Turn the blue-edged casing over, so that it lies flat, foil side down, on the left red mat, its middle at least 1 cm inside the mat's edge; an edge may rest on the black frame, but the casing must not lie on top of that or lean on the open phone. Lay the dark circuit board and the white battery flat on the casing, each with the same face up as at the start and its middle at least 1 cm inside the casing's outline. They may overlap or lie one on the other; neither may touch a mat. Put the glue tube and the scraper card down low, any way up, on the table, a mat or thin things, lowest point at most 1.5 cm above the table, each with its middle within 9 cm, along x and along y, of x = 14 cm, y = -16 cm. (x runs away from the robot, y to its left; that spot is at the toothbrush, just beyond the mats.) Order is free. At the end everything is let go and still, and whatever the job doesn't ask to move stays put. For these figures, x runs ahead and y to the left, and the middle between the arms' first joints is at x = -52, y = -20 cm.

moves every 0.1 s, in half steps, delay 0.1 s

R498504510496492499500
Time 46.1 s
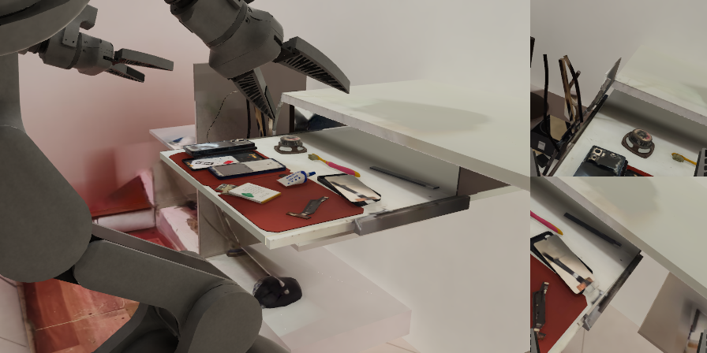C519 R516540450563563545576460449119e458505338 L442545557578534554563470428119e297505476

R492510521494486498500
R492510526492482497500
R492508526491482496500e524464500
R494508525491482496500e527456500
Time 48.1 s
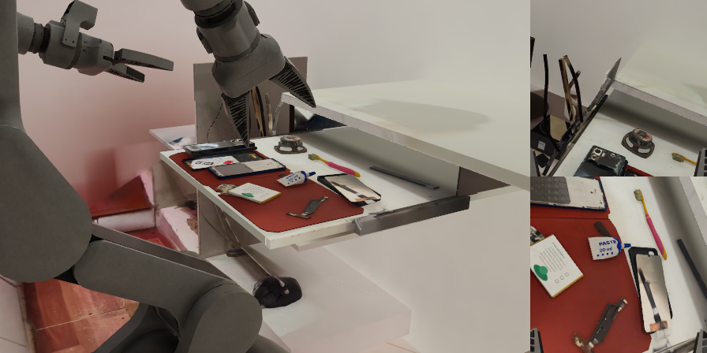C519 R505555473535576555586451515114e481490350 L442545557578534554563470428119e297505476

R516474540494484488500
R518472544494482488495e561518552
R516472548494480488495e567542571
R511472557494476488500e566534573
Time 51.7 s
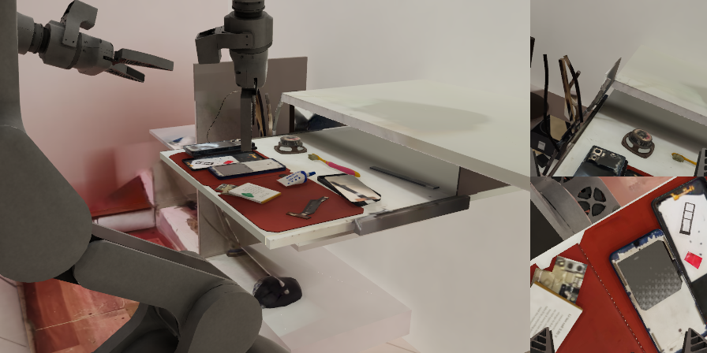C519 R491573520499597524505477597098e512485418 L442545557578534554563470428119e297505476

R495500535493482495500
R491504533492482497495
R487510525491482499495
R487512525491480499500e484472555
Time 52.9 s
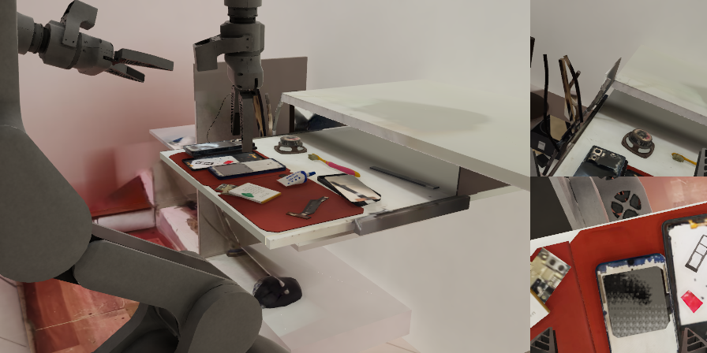C519 R487578532498600509474491596093e504474443 L442545557578534554563470428119e297505476

R493504510496492499500
R493508507496494499500e484484523
R495508507496494499500e484478523
R496496517500492497500
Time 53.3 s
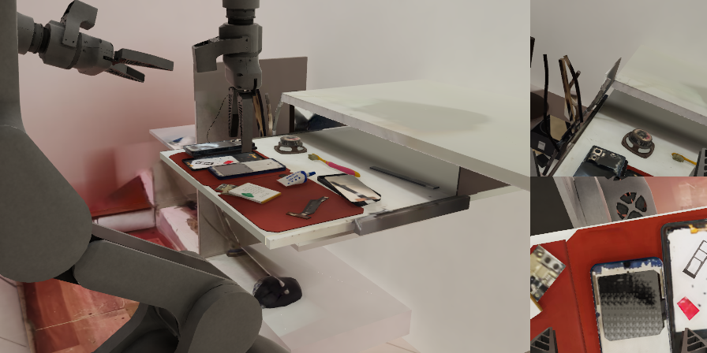C519 R487579534498600505469495595093e501473448 L442545557578534554563470428119e297505476

R495498514500492500500
R496502509498494499500
R495504507498496499500e486490517
R495506504497494500500e485486519
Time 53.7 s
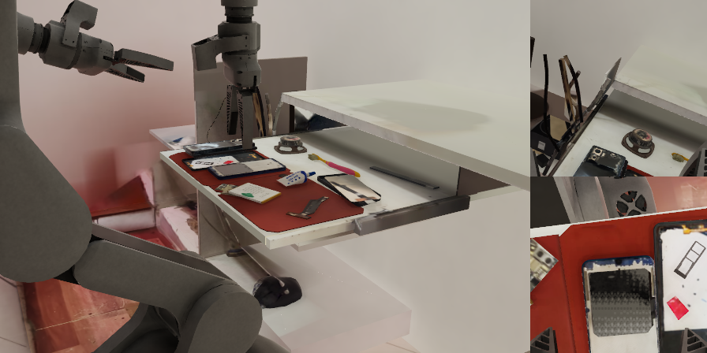C519 R486579536499600504465495594093e499472452 L442545557578534554563470428119e297505476

R498498510
R498498510498496499500
R495500507
R493504503497496500500
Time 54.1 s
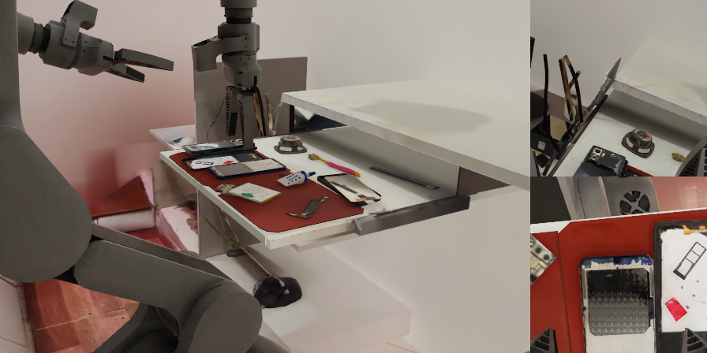C519 R486579538499600503463497593093e497470454 L442545557578534554563470428119e297505476

R493504503e487490515
R493504503497496500500e486488517
R498496510498494499500
R496500509
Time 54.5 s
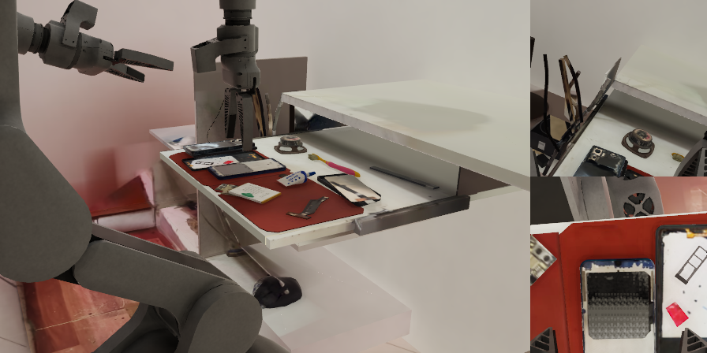C519 R486580538499600502460498592093e494470457 L442545557578534554563470428119e297505476

R495504504498496499500
R493506500
R497504498
R500504497
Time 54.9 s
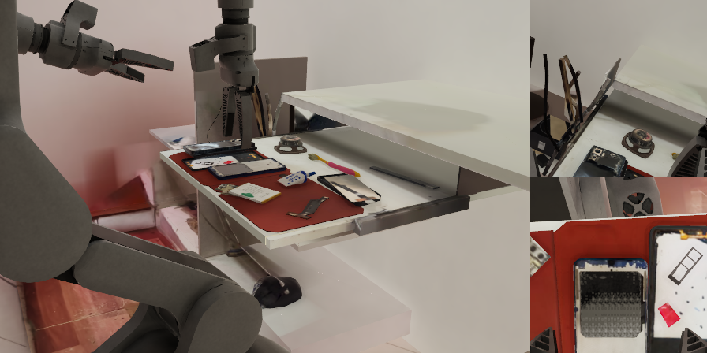C519 R485580540499600501459499591093e493471458 L442545557578534554563470428119e297505476

R501504498
R501504498
hold
hold
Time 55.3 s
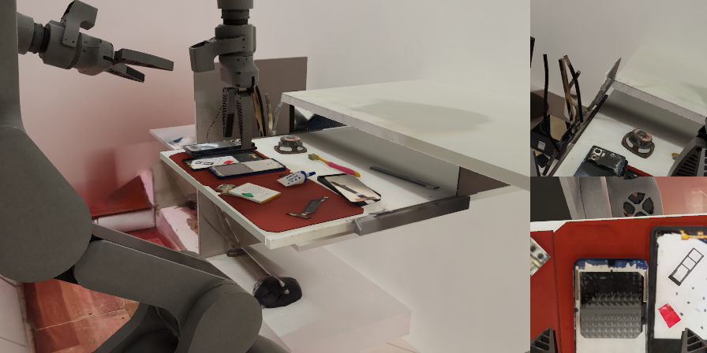C519 R485580540500600501458499591093e493471458 L442545557578534554563470428119e297505476

hold
R505510496
R511522495
R511528498
R510528500
R508524499
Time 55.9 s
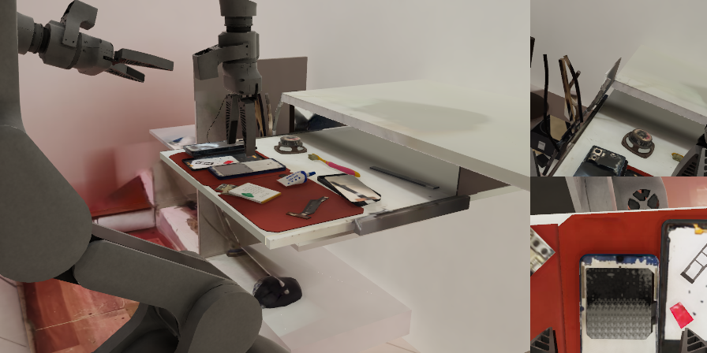C519 R487584538500600500458500591093e493473458 L442545557578534554563470428119e297505476

R506522499
R504522501
R504520501
R502518501
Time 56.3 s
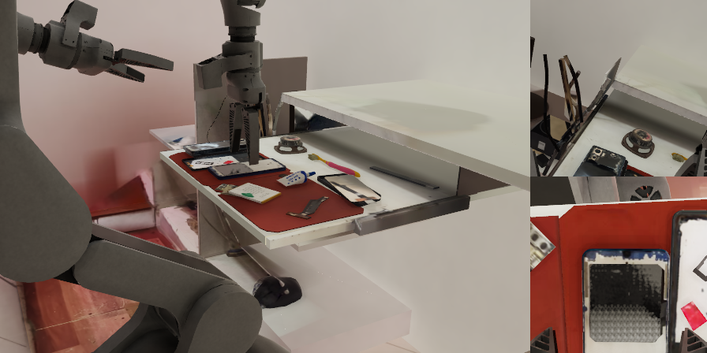C519 R489589537500600500458500591093e493476458 L442545557578534554563470428119e297505476

R502518501
R502516501
R503514502
R503512502
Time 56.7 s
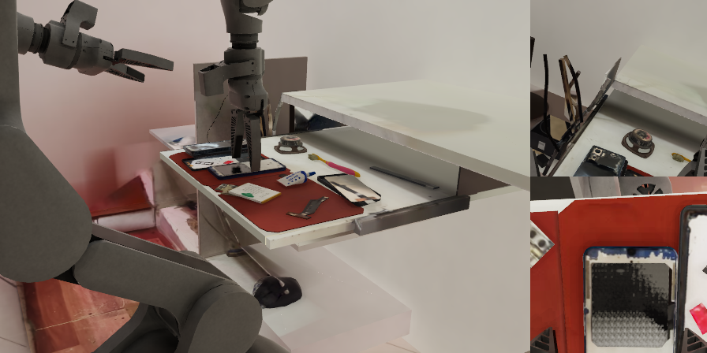C519 R490592537500600500458500591093e493478458 L442545557578534554563470428119e297505476

R500508503
R498508503
R498508503
R499510502
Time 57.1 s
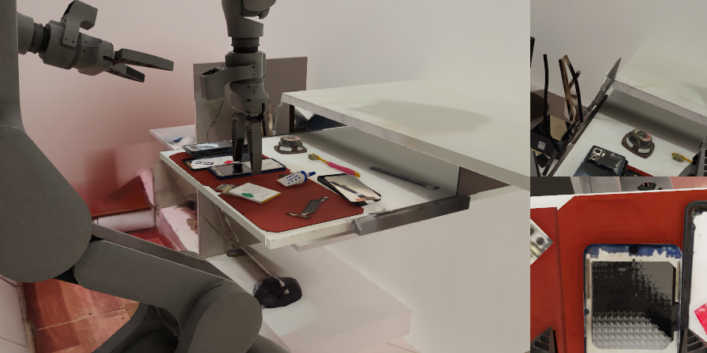C519 R490594537500600500458500591093e493480458 L442545557578534554563470428119e297505476

R500508503
R499506504
R500504500
R501502498
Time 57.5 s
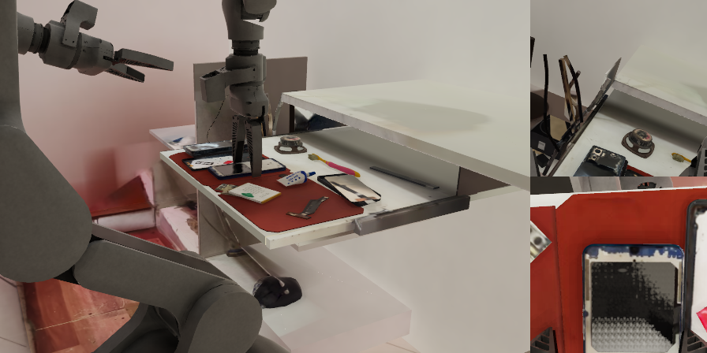C519 R490595537500600501458499591093e493480458 L442545557578534554563470428119e297505476

R501502496
R502502494
R503502492
R503502492
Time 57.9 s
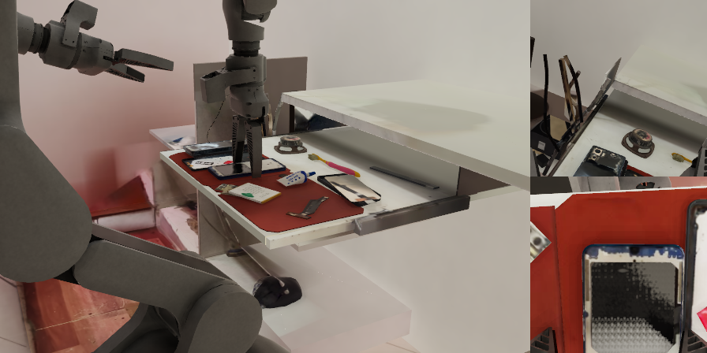C519 R490595537500600501458499591094e493480457 L442545557578534554563470428119e297505476

R504502491
R507502490
R507502490
R507502490
